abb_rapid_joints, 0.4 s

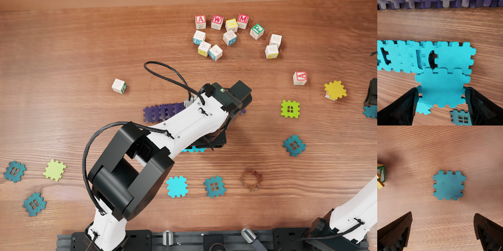R joints -32 123 96 -63 -1 -20, 346 -468 73, 0 0 -100, -22 -98 0, 76. L joints -46 118 83 -65 -8 -49, 257 31 59, -2 22 -97, 7 -97 -23, 52. Camera 34 33 887, 31 2 -95, -2 -100 -3
T_ROB_R: MoveAbsJ [-32.0,123.0,96.0,-63.0,-0.6,-19.8], vmax, fine, tool0;
T_ROB_R: g_MoveTo 76.0;
T_ROB_L: MoveAbsJ [-45.6,118.4,83.2,-65.3,-8.2,-49.5], vmax, fine, tool0;
T_ROB_L: g_MoveTo 51.7;

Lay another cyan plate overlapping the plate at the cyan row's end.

T_ROB_R: MoveAbsJ [-32.7,123.1,96.2,-62.8,-0.8,-20.7], vmax, fine, tool0;
T_ROB_R: g_MoveTo 76.4;
T_ROB_L: g_MoveTo 48.2;
